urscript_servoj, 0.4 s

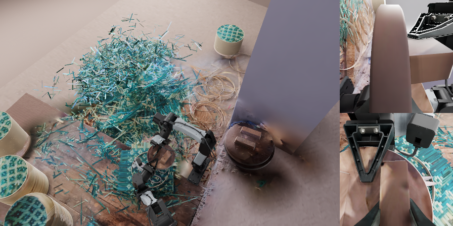R joints -3 83 84 -85 -47 -88, 256 -119 314, 11 73 -68, 99 -7 9, 25. L joints -28 86 34 52 66 -84, 227 -67 279, -8 -100 0, -9 0 100, 20. Camera -146 426 1751, 27 -47 -84, -87 -49 0
servoj([-0.0441, 1.4407, 1.4576, -1.4794, -0.8215, -1.5429]) # right
rq_move(191) # right
servoj([-0.4973, 1.4998, 0.5857, 0.9044, 1.1480, -1.4736]) # left
rq_move(203) # left

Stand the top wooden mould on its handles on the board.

servoj([-0.0629, 0.9583, 1.2674, -1.1054, -0.7997, -1.6047]) # right
rq_move(255) # right
servoj([-0.5278, 1.4002, 0.7012, 0.7644, 1.1185, -0.8465]) # left
rq_move(255) # left
